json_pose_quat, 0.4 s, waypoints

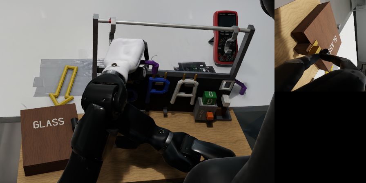R 379 165 86, 19 81 -55, 32 48 82, 0, tips -6 97 165, -5 126 173, -16 96 119, -34 97 119, -51 98 109. L 506 33 195, 46 -54 -70, 80 -8 59, 10, tips -13 100 168, -14 138 175, 1 103 122, 22 107 121, 38 110 118. Camera -115 202 719, 70 -17 -70, -14 -98 10
{"right": {"position": [0.379, 0.165, 0.086], "rotation": [0.007, 0.187, 0.859, 0.476], "gripper": 0.000, "thumb": [-0.006, 0.097, 0.165], "index": [-0.005, 0.126, 0.173], "middle": [-0.016, 0.096, 0.119], "ring": [-0.034, 0.097, 0.119], "little": [-0.051, 0.098, 0.109]}, "left": {"position": [0.506, 0.033, 0.195], "rotation": [0.386, 0.735, 0.557, 0.024], "gripper": 0.010, "thumb": [-0.013, 0.100, 0.168], "index": [-0.014, 0.138, 0.175], "middle": [0.001, 0.103, 0.122], "ring": [0.022, 0.107, 0.121], "little": [0.038, 0.110, 0.118]}}

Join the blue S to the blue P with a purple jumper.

{"right": {"position": [0.379, 0.166, 0.088], "rotation": [0.007, 0.185, 0.859, 0.477]}, "left": {"position": [0.506, 0.033, 0.180], "rotation": [0.383, 0.733, 0.561, 0.017], "gripper": 0.000}}
